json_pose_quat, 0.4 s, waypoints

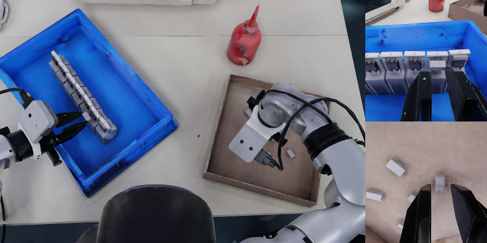R 281 -207 23, 0 1 -100, 64 77 1, 20. L 283 132 87, 53 -78 -34, -83 -56 0, 15. Camera -1 0 861, 34 -6 -94, -1 -100 6
{"right": {"position": [0.281, -0.207, 0.023], "rotation": [0.004, -0.339, -0.941, -0.006], "gripper": 0.020}, "left": {"position": [0.283, 0.132, 0.087], "rotation": [0.267, 0.724, -0.383, 0.508], "gripper": 0.015}}

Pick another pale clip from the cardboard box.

{"right": {"position": [0.280, -0.207, 0.015], "rotation": [0.005, -0.337, -0.942, -0.003]}, "left": {"position": [0.284, 0.128, 0.087], "rotation": [0.269, 0.723, -0.382, 0.508], "gripper": 0.000}}
